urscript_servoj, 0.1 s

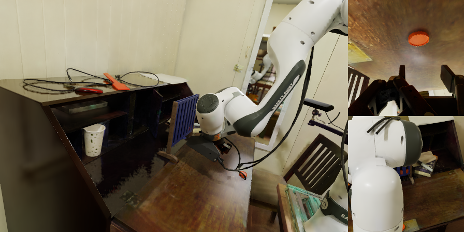R joints -33 12 26 -143 -68 124 155, 401 -193 52, -14 -69 -71, 96 -27 8, 52. Camera 344 588 430, 33 -89 -33, -90 -39 16
servoj([-0.5794, 0.2091, 0.4462, -2.4915, -1.1785, 2.1718, 2.7030])
rq_move(102)

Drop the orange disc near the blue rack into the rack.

servoj([-0.5697, 0.2692, 0.4474, -2.4662, -1.1954, 2.1573, 2.7169])
